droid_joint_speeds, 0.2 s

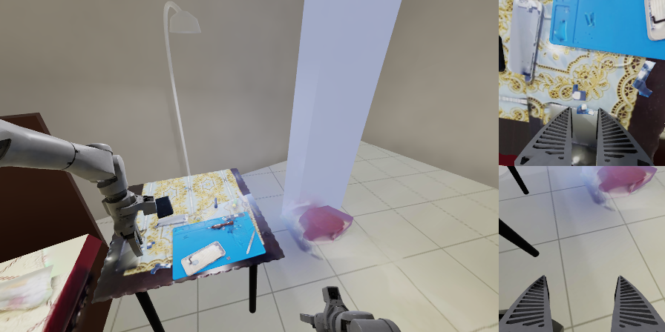R joints -68 0 0 -102 1 -56 0, 414 -231 -217, 47 1 -88, -1 -100 -1, 119. L joints -56 46 148 -71 -53 26 -47, 529 432 21, 0 0 -100, -90 -43 0, 44. Base. Camera 40 26 643, 87 0 -49, 1 -100 0

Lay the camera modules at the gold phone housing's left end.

[0.00, 0.00, 0.00, 0.00, 0.00, 0.00, 0.00, 0.01, 0.04, -0.01, -0.01, 0.02, -0.01, -0.01, 0.01, 0.62, 0.000, 0.000, 0.00]
